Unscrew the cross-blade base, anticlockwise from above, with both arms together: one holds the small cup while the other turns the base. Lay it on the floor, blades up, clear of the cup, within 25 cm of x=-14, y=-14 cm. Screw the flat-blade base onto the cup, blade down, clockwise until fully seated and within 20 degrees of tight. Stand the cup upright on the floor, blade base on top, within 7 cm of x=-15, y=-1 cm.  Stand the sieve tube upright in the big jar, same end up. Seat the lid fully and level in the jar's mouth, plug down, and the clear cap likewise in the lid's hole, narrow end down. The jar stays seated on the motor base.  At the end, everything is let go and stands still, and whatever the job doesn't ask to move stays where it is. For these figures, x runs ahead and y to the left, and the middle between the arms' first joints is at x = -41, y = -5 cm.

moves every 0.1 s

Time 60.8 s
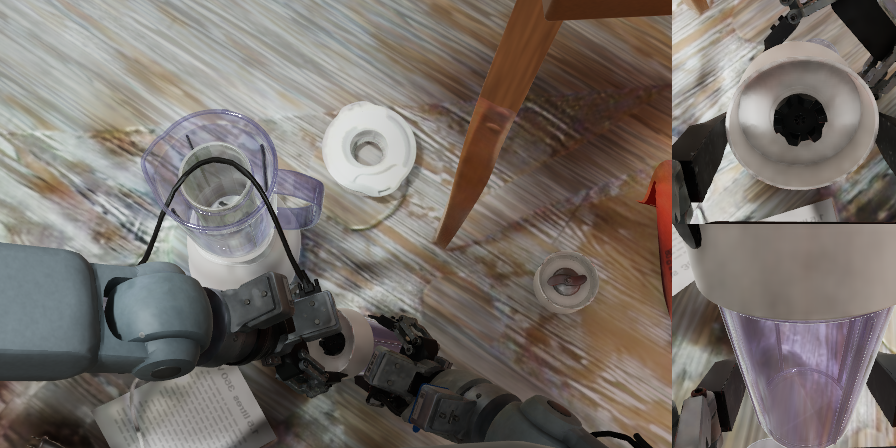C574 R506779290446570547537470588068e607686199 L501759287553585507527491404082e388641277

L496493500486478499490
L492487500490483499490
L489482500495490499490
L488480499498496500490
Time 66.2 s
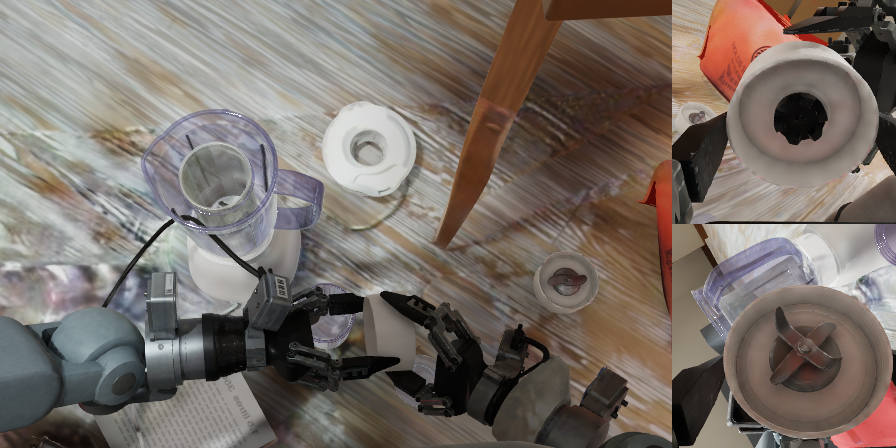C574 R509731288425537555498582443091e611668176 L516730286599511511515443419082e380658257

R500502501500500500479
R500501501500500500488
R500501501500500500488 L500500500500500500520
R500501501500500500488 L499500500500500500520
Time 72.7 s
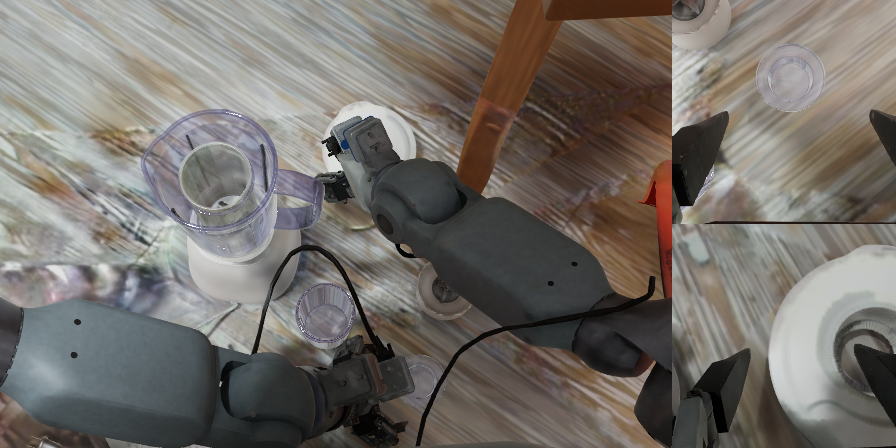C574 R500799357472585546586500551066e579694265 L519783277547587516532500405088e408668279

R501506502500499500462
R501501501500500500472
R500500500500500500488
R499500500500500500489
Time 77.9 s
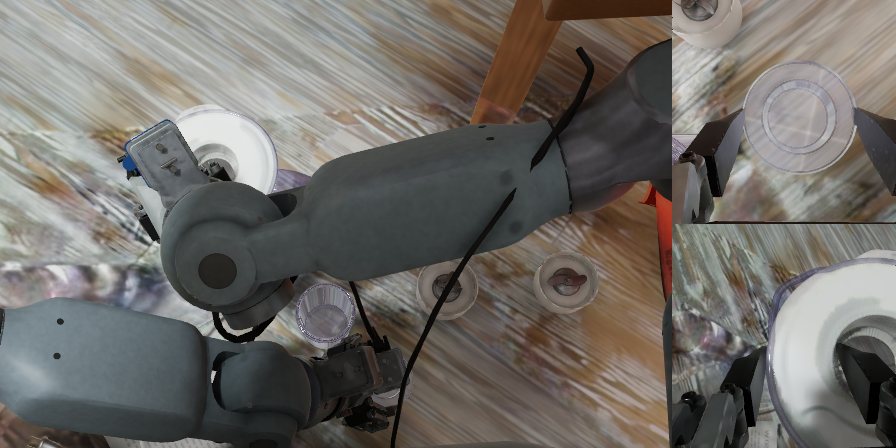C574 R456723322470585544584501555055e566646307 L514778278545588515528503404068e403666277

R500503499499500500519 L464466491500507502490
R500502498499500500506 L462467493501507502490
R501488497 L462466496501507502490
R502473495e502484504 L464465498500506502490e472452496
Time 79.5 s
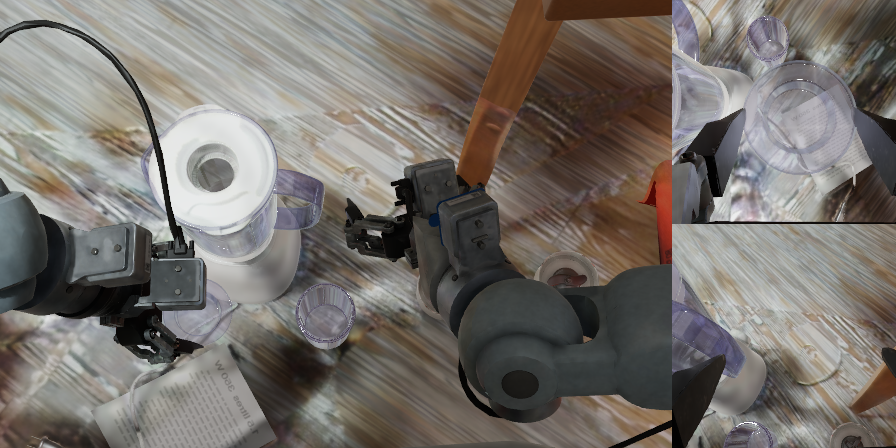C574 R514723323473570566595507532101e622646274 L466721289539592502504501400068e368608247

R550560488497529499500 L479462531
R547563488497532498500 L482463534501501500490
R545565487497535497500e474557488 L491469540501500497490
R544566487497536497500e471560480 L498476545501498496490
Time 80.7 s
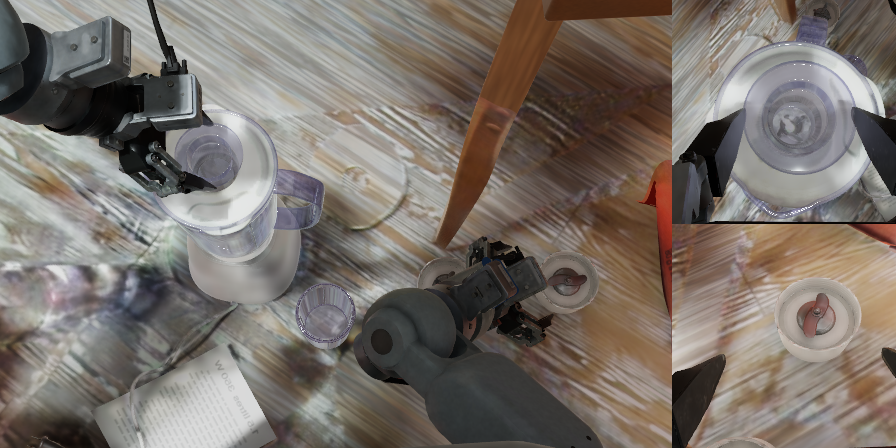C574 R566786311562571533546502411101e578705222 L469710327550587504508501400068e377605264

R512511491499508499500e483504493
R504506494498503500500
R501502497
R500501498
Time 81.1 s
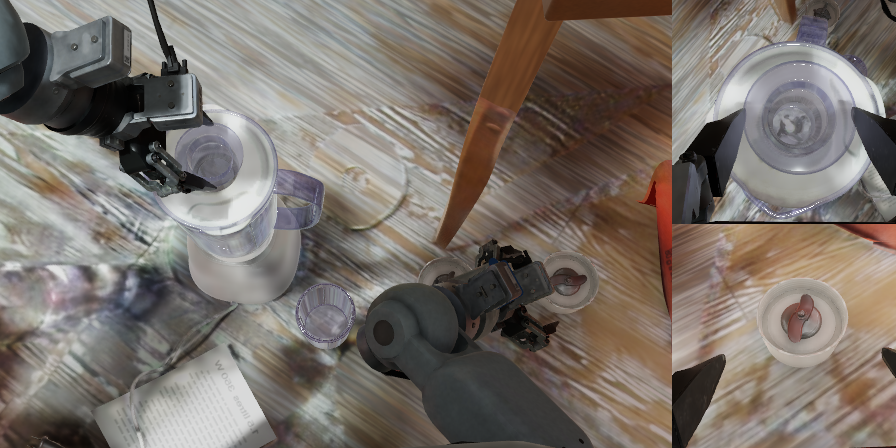C574 R568788309564572529541500409101e574706221 L469710327550587504508500400068e377605264

R500501498
R500501498
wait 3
R509510502 L499503500
R518520505 L499506501
R531530510 L499510501
R537535514e499500508 L499513501
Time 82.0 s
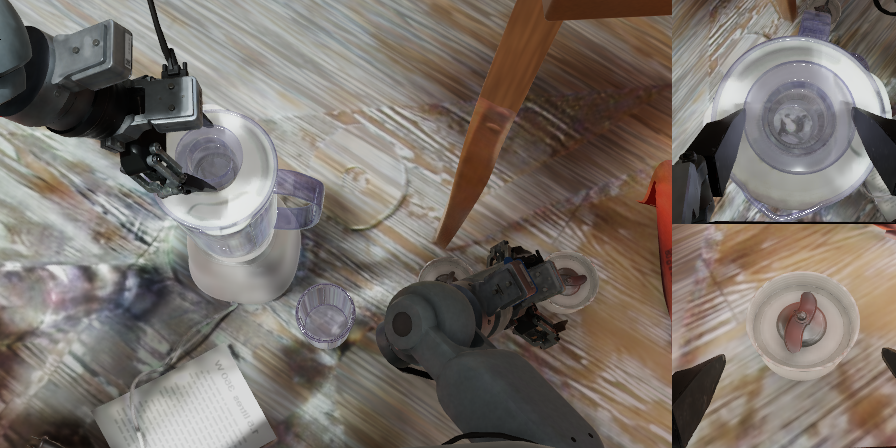C574 R575797312563572529542501409101e575706222 L469713327550587504508500400068e377606265

R532529511e498501508 L499513500
R522521505 L500511499
R510510504500500499474 L500508500
R505503502501500499474 L500507500
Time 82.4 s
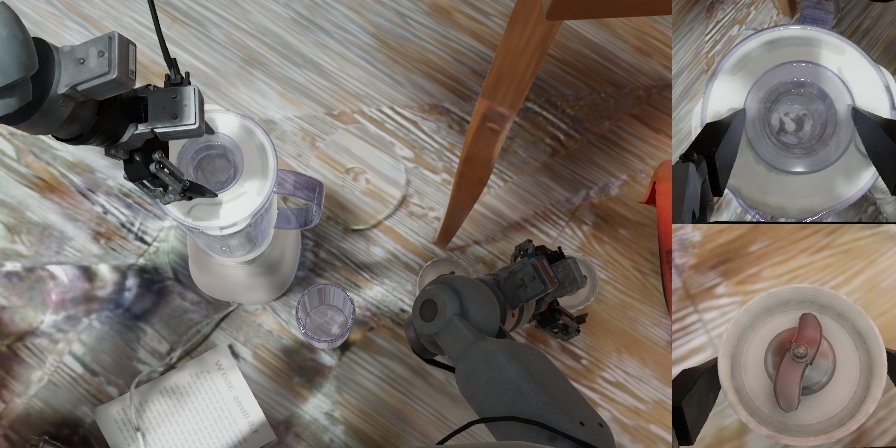C574 R583804315564572528541499409090e574706225 L469717327550587504508500400068e378607266

R501501502501499500480 L500505500500500499519
R500500501500499500490 L500503500500500499519
R497487499500499502490 L500501500500500500515
R493473498501499505490 L500500501500500500505
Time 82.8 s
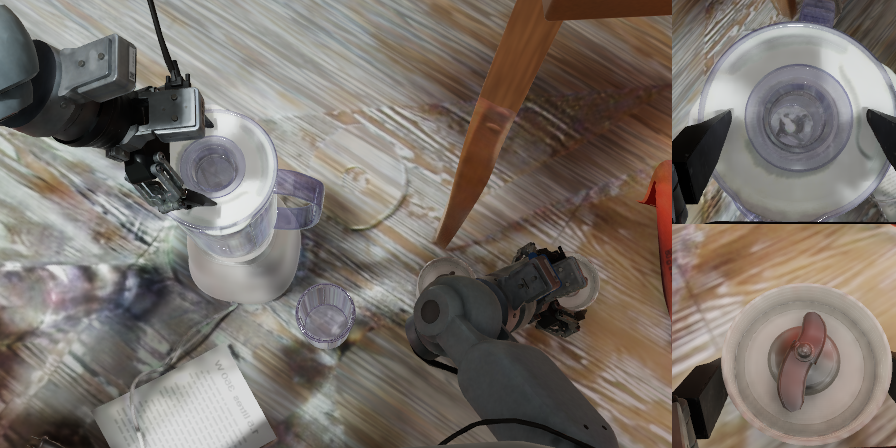C574 R582803314563572528542499409085e575706224 L469718327550586504508500400085e378608266

R478456498503497515490 L499487496500500499500
R464446496504496524490 L498474492499500498500
R454440495506494531490 L506467477497499493500e482504472
R448440494507494534490 L514467464495498489500e478512465
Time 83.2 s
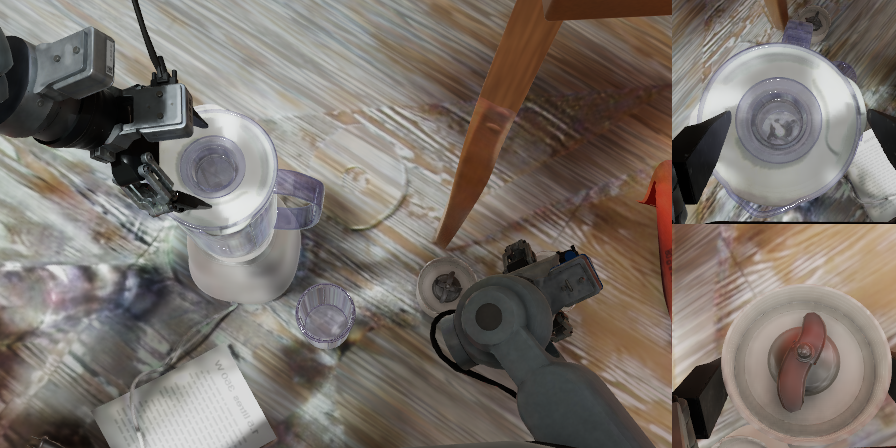C574 R566784310530590532544517412085e589700209 L469708321555583503509497400085e373608258

R448442492508493534490e520478452 L525481445487495481516
R447445491508493535490e513478452 L534493436481492475516
R448449487508494534490 L533507434477491473512
R450450486509494531490 L532512438477491473500e491534480
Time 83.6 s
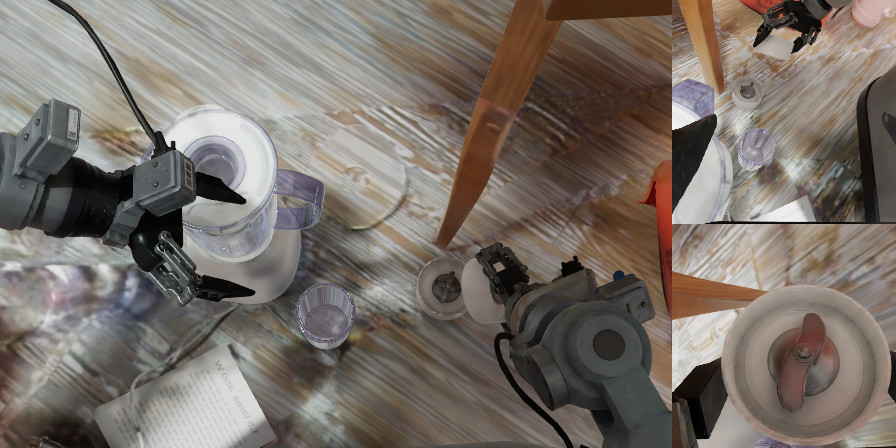C574 R543763304480589541536546418085e595691191 L483705298581558492514469406101e368618247

R448454482509493530490 L526522447478488474500e495537487
R448456481509493530490 L522527454478486474500
R447458480509494529490 L511541470480484476500
R447460479509494528490 L502552482483483479500
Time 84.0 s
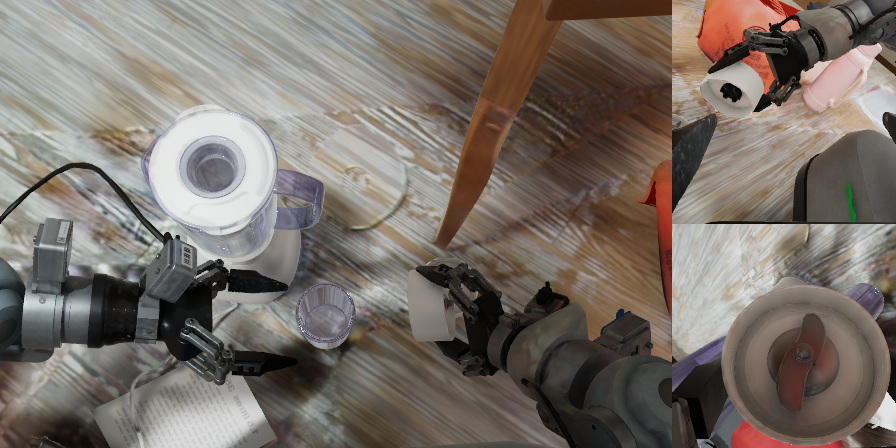C574 R520745296440565546518567428085e597682178 L492715284598520501513440421101e368633247

R448464479508494527490 L494549494488486487500
R452468480507494524490 L492540499492490493500e510536502
R464479484505496517490 L495519504497495497500e504520497
R474485488503498512490 L498508501
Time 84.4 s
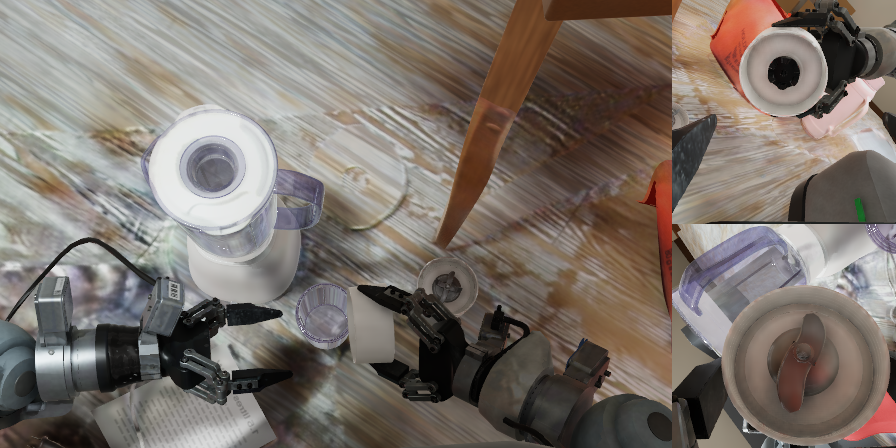C574 R503733289421540546501576435085e595679172 L490728283599511511515432429101e372645250

R488494494501499506490e511496504 L500500502
R496499497e514496506
hold
hold
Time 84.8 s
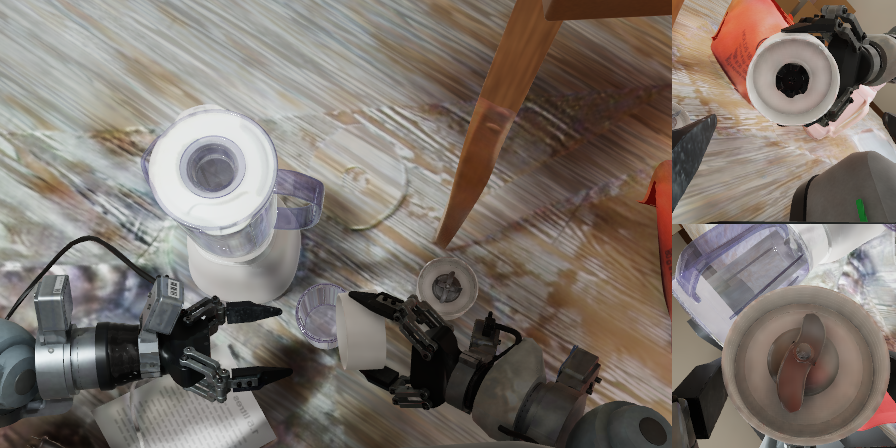C574 R502732288419537546499576436085e597678173 L490728283599511511515432428101e372645250

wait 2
L512501502
L523502504
Re515496508 L536502504
Re519494510 L542503504
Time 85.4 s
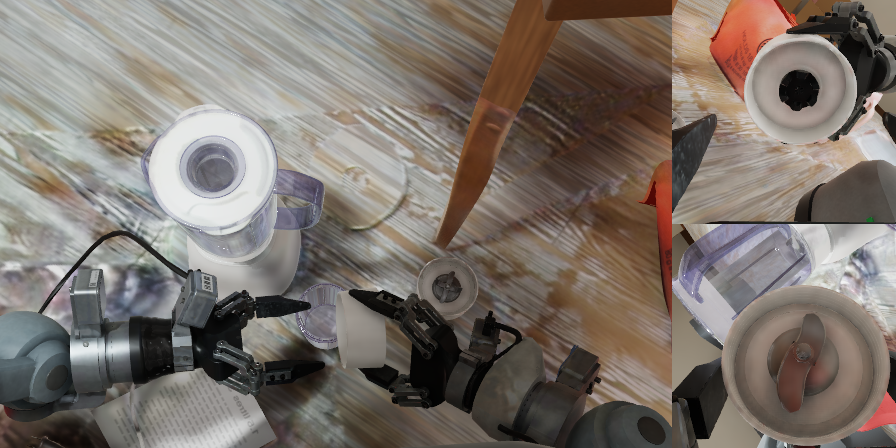C574 R502732288419537546498577436085e599678174 L498730285599512511516432428101e375648254

L536502501
L525501501e508514503
L512501501500500500468e502509497
Re517494510 L505500501500500500468
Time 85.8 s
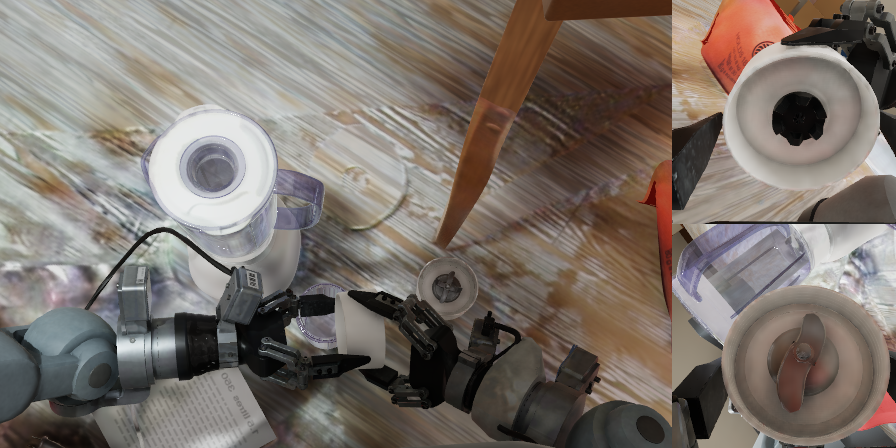C574 R501732288419537546499577436085e601677175 L509730286599511510515432428094e379654257

Re516495510 L501500500500500500475
L500500499500500500484
R500500500500500500517 L500500499500500500484
R500499500501500500517 L500500499500500500484
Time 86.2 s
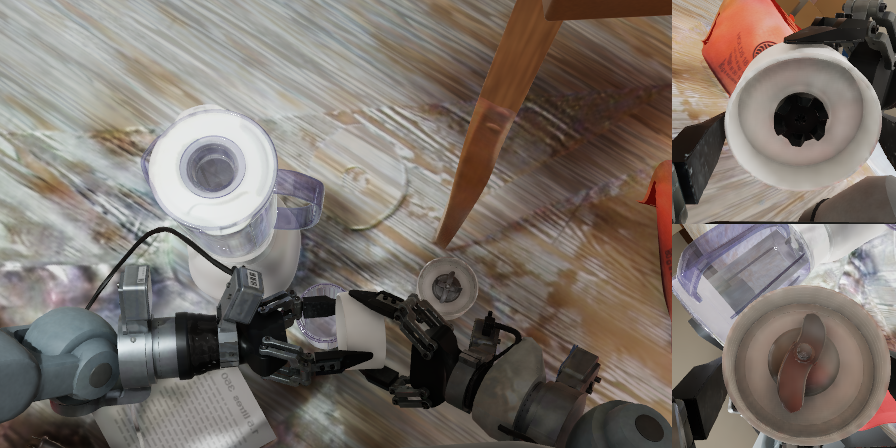C574 R501732288419537546499577436092e604676178 L509730286599511511515432428085e379654257

R500499500501500500514
R500500500500500500505e508497505
R511496494e517485501
R523491489
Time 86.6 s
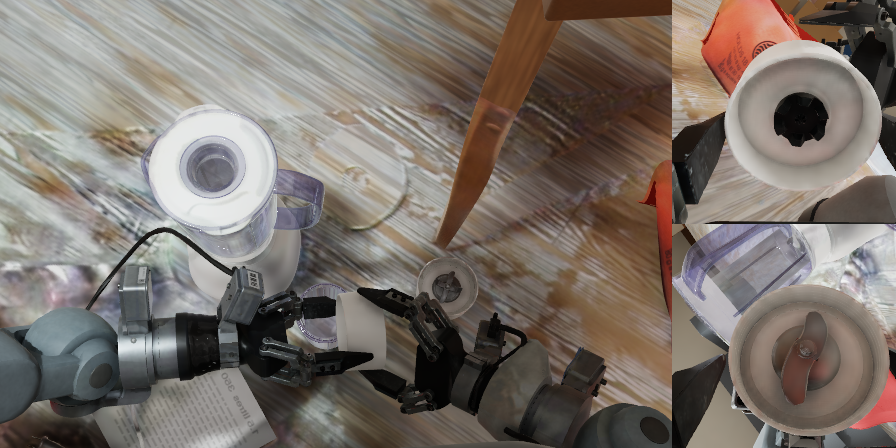C574 R504731287419536546498577436101e608673178 L509730286599511510515432428085e378653257

R529493487501499499500 L491500500502502502490
R529496490503498497500 L481500499504503504490
R520510496513493490500e522483511 L478505501512507511490
R511522501521488484500e519496520 L481509499518512516490
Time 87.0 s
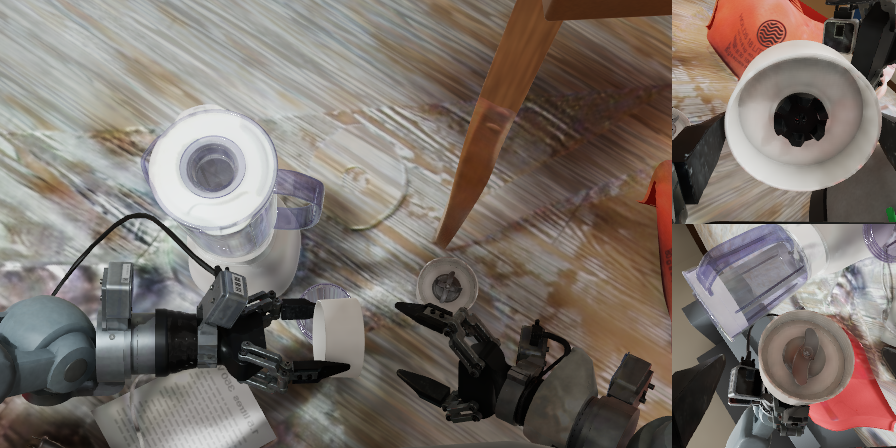C574 R513731284419538545511584448101e616665179 L502733284598522504516442420085e376648256

R502533503526485481500 L489507503521514518490
R497537505529483479500 L494509503522514519490
R494538506529482479500e506516528 L497508502522515518490e497487501
R494538508530481479500e507516532 L496509501522515517490e498490500
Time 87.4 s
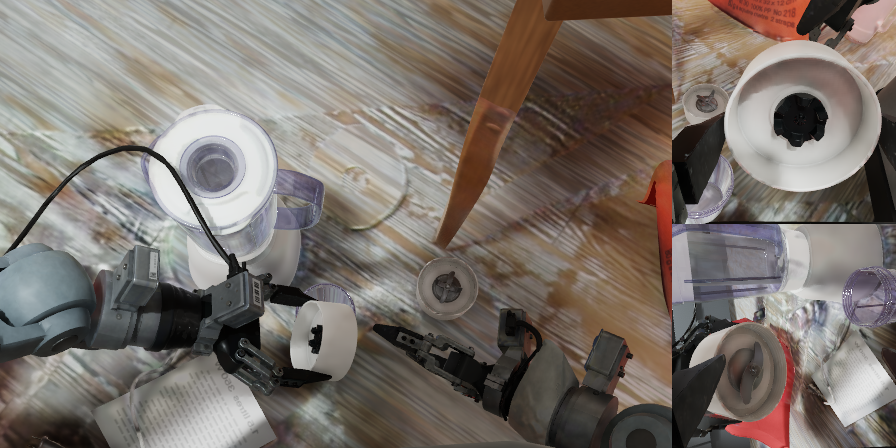C574 R512746286420543542545589494101e617670188 L498739284587549494509474404085e374640257

R494540507530479478500 L497509504522514517490
R493541507529479478500 L497510502522514517490
R493540508529479479500 L497510500522515517490
R492540508528478479500 L496511498522515517490
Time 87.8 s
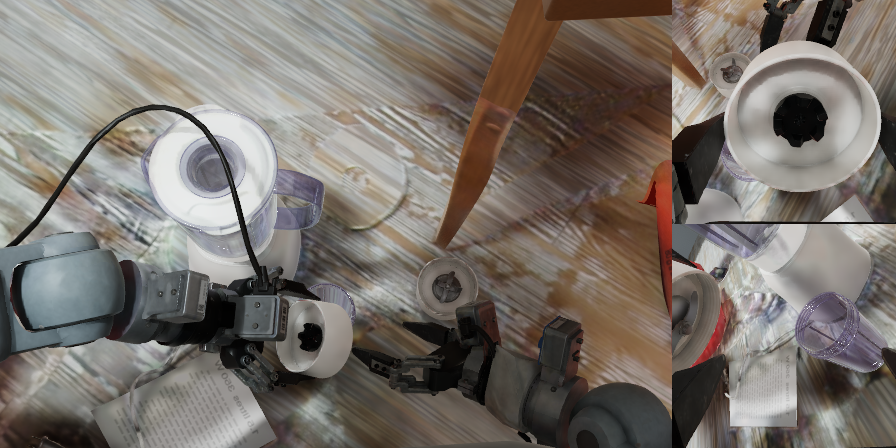C574 R509762290423550539563562547101e617677200 L495745286569572498491506401085e375637261

R492540508527477479500 L497510499521514515490e507500511
R492539508528477479500 L498510497519514514490e508503511
R493538507526479480500e490516522 L499508498514510511490
R493537506523480481500 L501504497509507507490
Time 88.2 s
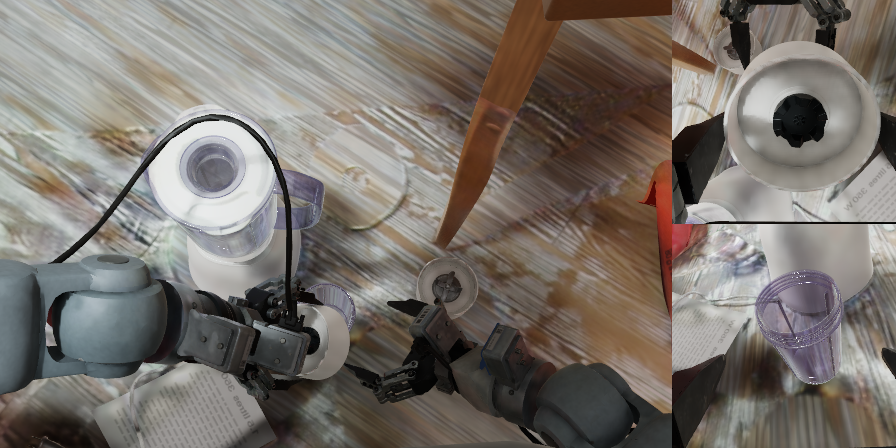C574 R506778293427557536554517582101e614684210 L494749286554584506472525407085e378637265

R495527505516486487500 L500503499504503503490
R497518503510491492500
R499509500505495496500
R500503499
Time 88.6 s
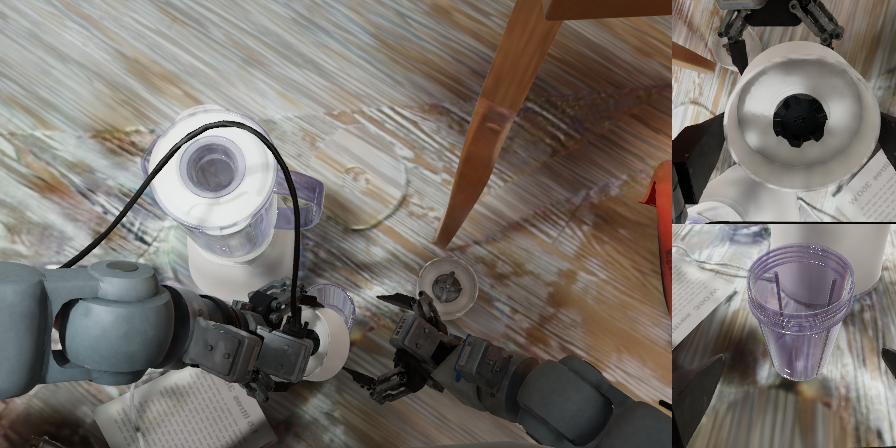C574 R505784294428560536545500589101e611687214 L494749285553585507470527409085e378637266

hold
hold
hold
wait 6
R491508505502501504486
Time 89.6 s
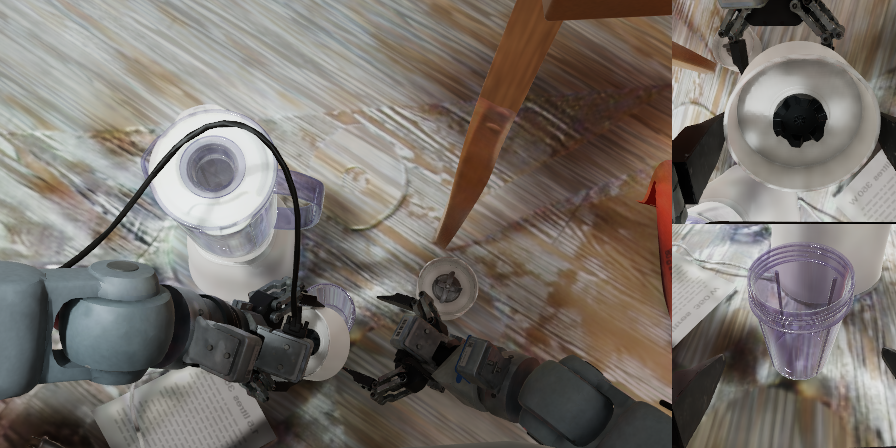C574 R505784295428559537545500589099e610688215 L494749286553585507470527409085e379637266

R483516511504501508486
R474528514506501513489
R472535517508500515500
R480534512506500512500
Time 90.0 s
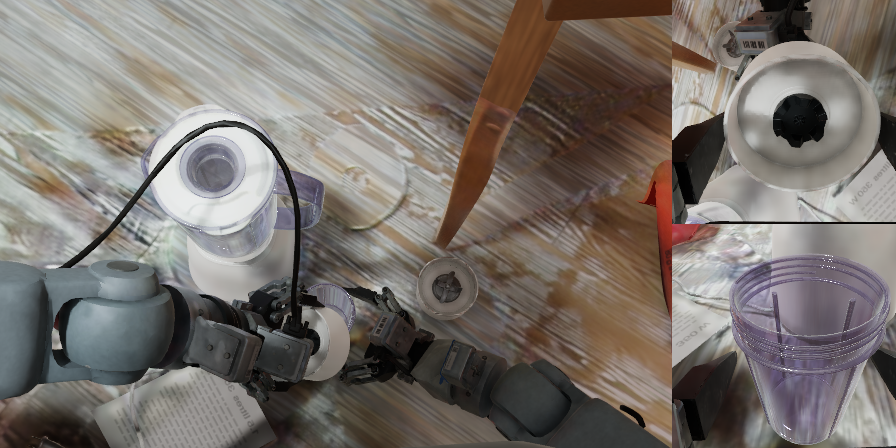C574 R492791300418538541545499589088e596698219 L494749285553585507470527409085e379637266

R490528508503501507500
R498517504501501503473
R499508501500501501473
R500503501499501500480
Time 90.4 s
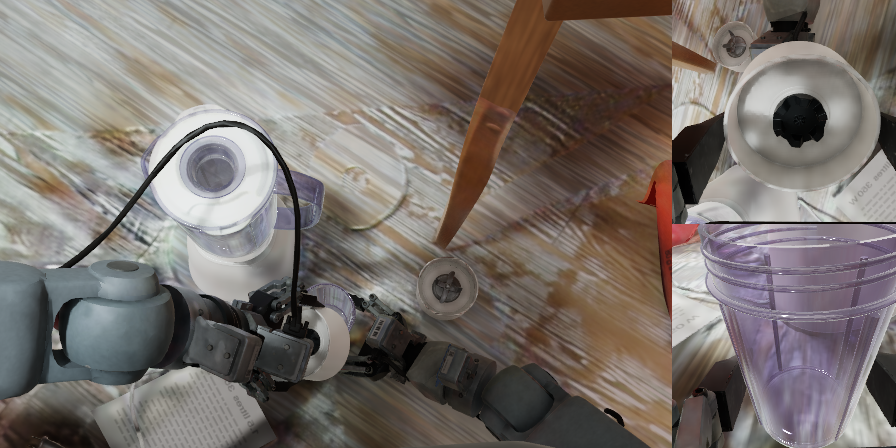C574 R491797301416534543545500589068e589701223 L494749285553585507470527409085e379637266

R499500501499500500494
R503489498500501497494
R507479496501501494494e522489477
R518468485503501485504
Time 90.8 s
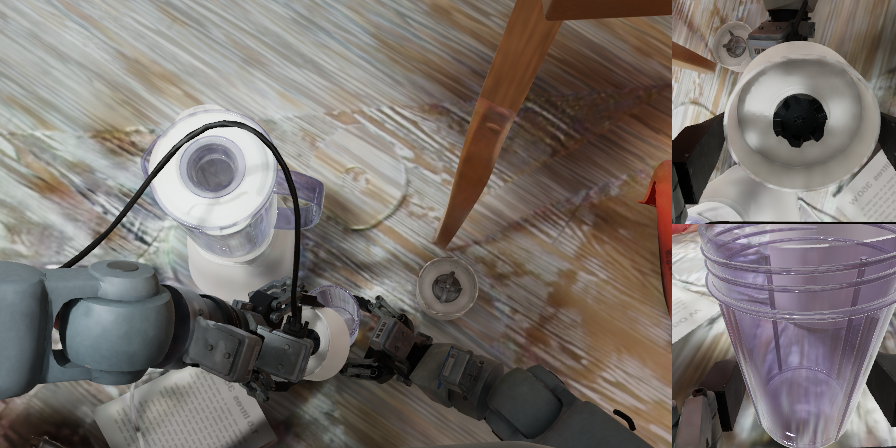C574 R494795300418539543545497589068e593699219 L494749285553585507470527409085e379637266

R527462479504503476500
R522458476504500474500
R509456479504498476500
R502464488503498483500
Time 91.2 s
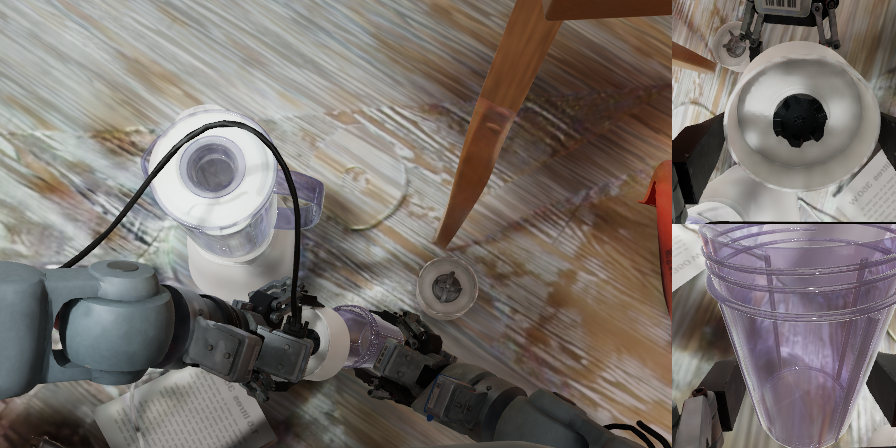C574 R506783292441566547540474588068e610686208 L494749285553585507470527409085e379637266

R498474490501498489500
R498487495501499495500
R497493498
R499499499
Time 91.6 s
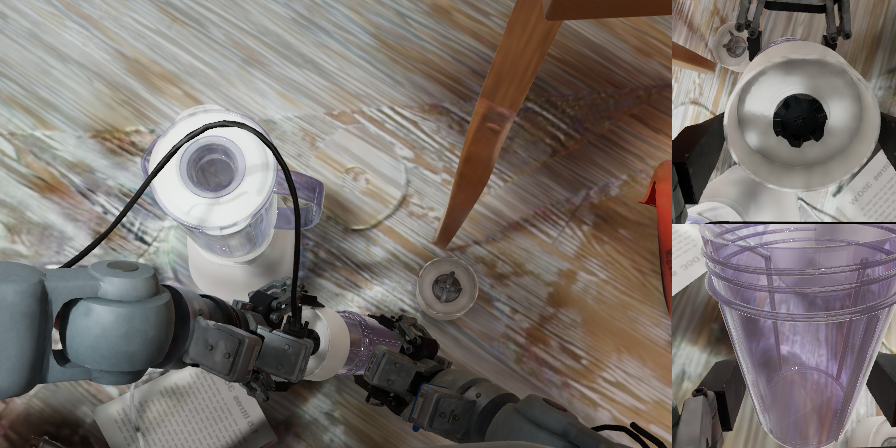C574 R506779290446570547537470588068e612684207 L494749285553585507470527409085e379637267

hold
hold
L503504501499499500490
L507509503498497499490
L510515504498497499490
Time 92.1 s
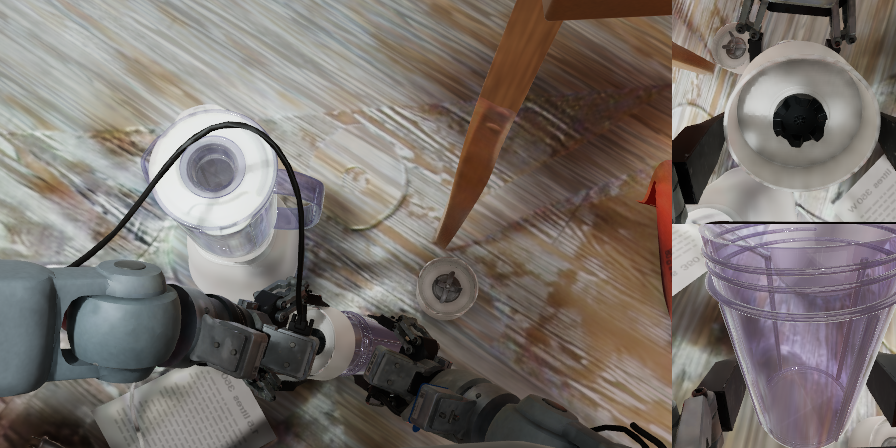C574 R506779290446570547537470588068e612684207 L496752286553584507472525407085e380639268

L511519504498498499490
L510516503
L506513502
L505510502
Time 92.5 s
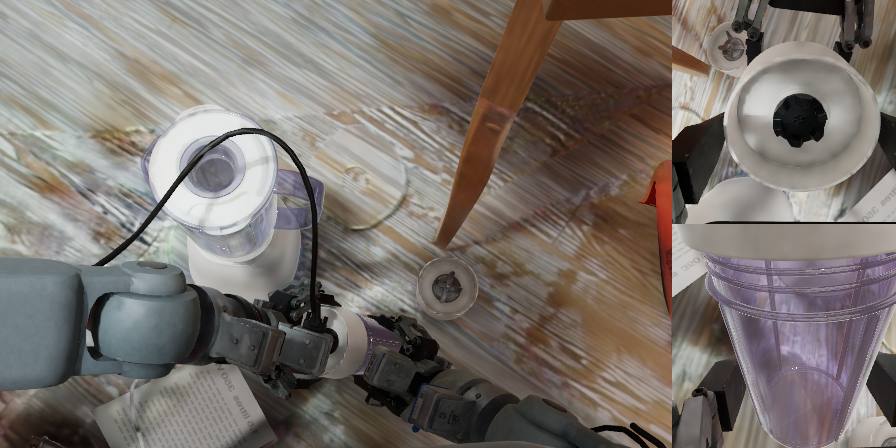C574 R506779290445570547537470588068e612684207 L499757287554584507473525407085e384643271

L505509501
L503505501504506501490
L501502500508512501490
L500501500513521501490e504495506
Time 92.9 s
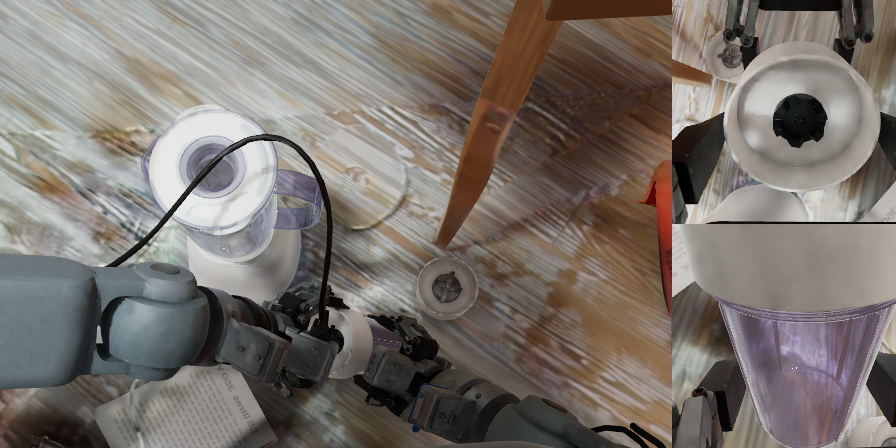C574 R506779290445570547537470588068e612684207 L501759287554584507466529411085e386644273

L500501500517528502490e505493508
L500501500519530502490
L500501500519530502490
L500501500519530502490
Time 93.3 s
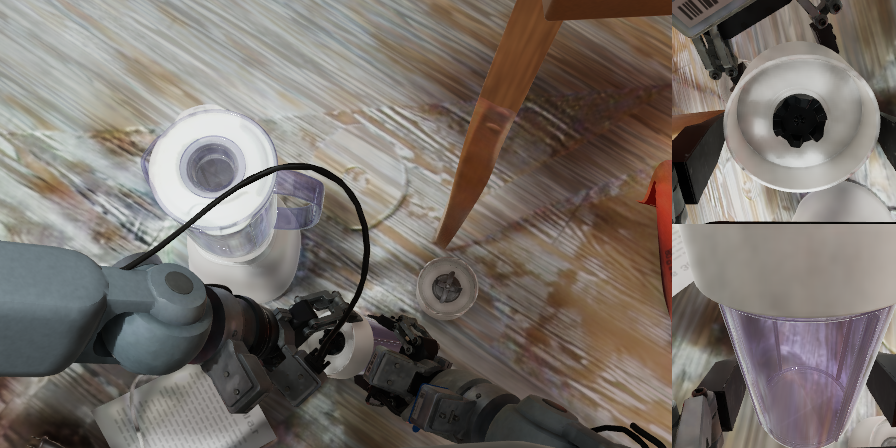C574 R506779290446570547537470588068e612684207 L501760287554584506433548443085e389640278

L500501500519531502490
L499501500519531502490e509490510
L499501500520531502490e508492509
L499501500519530502490
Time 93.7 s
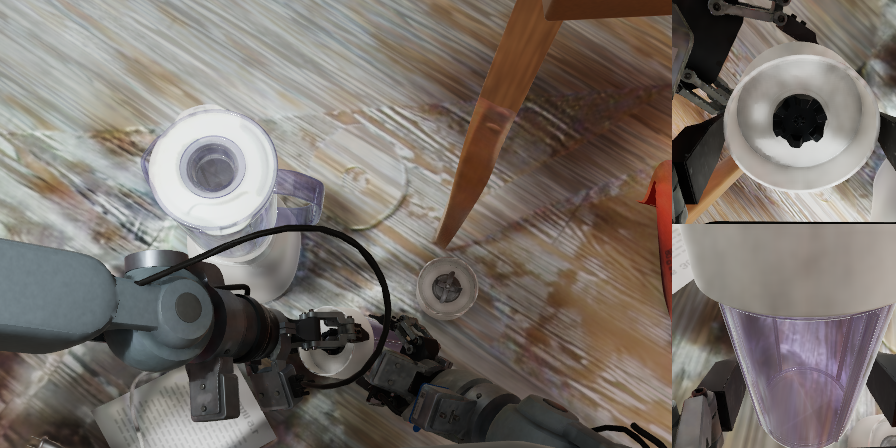C574 R507779290446570547537470588068e613684207 L501760287554584506416554494085e393636283

L499500500519530502490
L499500500519531502490
L499500500519531502490
L499500500519529502490e511491509
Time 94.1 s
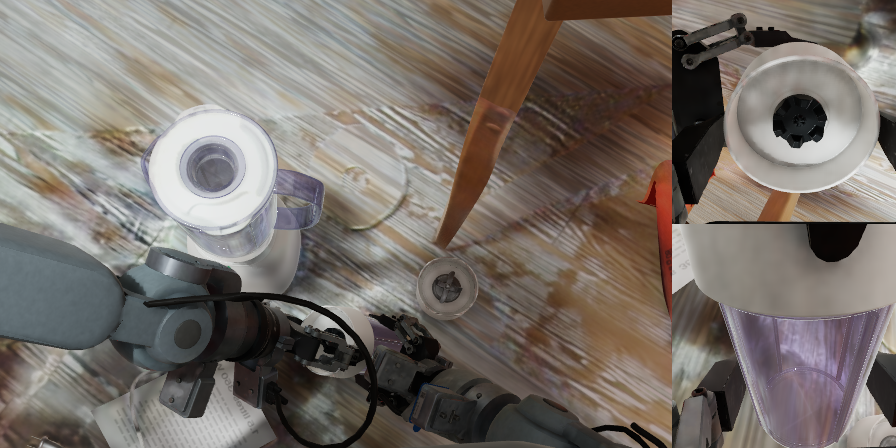C574 R507779290446570547537470588068e613684207 L501760287554584505426544551085e400629289

L499501500518527502490e510493507
R499500499500500500490 L499501499513520502490
L499500499508514501490
L500500499504507500490
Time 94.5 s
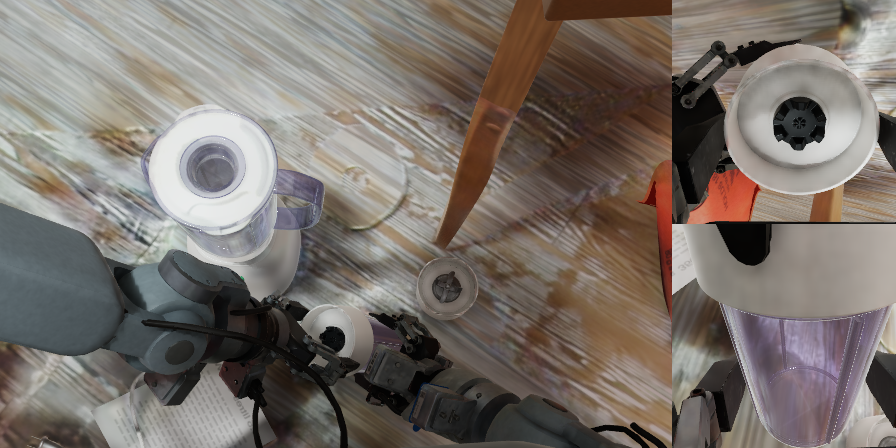C574 R506778291446569547537469588069e613684207 L501760287553585505441532574084e403627292

L500500500502503500490
hold
hold
hold
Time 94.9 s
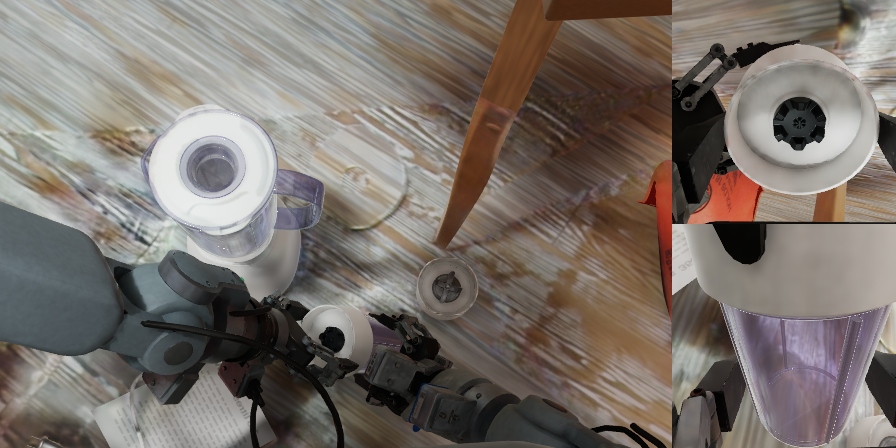C574 R506779290446570547537469588069e612684207 L500760287553585505442532575084e403627292

L501499500500501500514
L501499500500501500509
L501499500500500500506
R502500501
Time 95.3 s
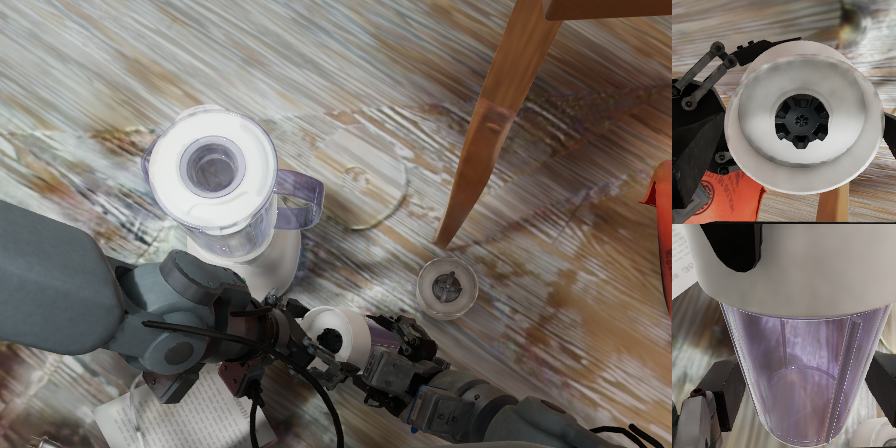C574 R506778290445569547537470588069e612684207 L501760287553585505442532575092e403626292

R502500501 L494491500
R502500501 L487482499
R492506502498498507490 L472472497
R481510503496497514490 L462466495
